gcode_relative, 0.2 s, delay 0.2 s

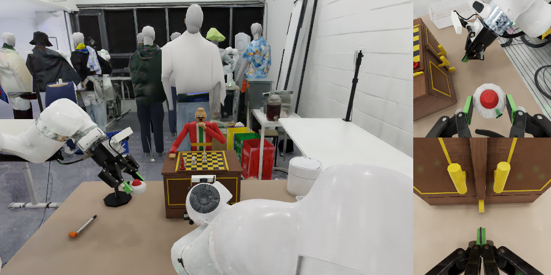R 445 -4 69, 72 3 -69, 4 -100 -1, 1. L 418 206 213, -23 -68 -69, -95 32 1, 56. Camera -309 -22 623, 94 0 -33, 0 -100 -1

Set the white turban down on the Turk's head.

T1 G91 G1 X0.0 Y0.0 Z0.0 A0.0 B0.0 C0.0 S0.9
T2 G91 G1 X32.6 Y-19.7 Z28.2 A0.0 B0.0 C8.5 S15.4
